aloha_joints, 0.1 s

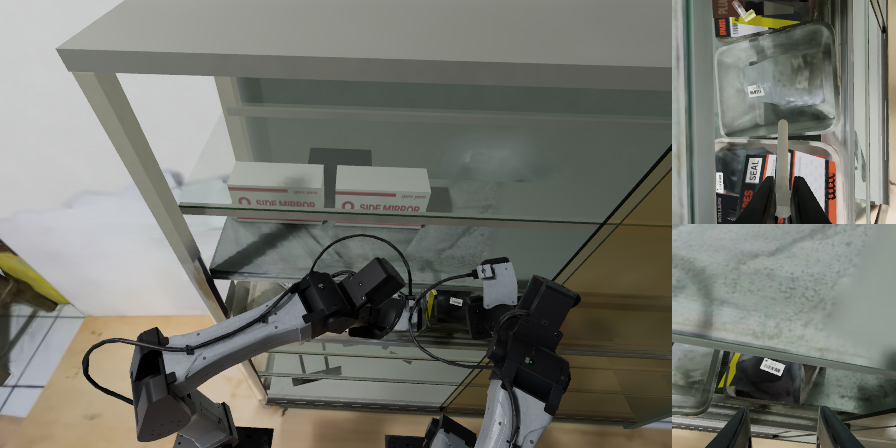R joints -29 46 66 -60 -20 -32, 224 -287 288, 79 -4 -61, 11 -97 21, 32. L joints -60 87 85 -52 -10 40, 222 -96 230, 45 -41 -80, -87 1 -49, 9. Camera -123 -14 877, 66 2 -75, 5 -100 1
[-1.047, 1.521, 1.476, -0.903, -0.183, 0.703, 0.10, -0.499, 0.803, 1.144, -1.047, -0.349, -0.556, 0.32]

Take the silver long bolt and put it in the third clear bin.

[-1.144, 1.726, 1.642, -1.022, -0.407, 0.543, 0.03, -0.622, 0.838, 1.209, -1.146, -0.344, -0.481, 0.32]
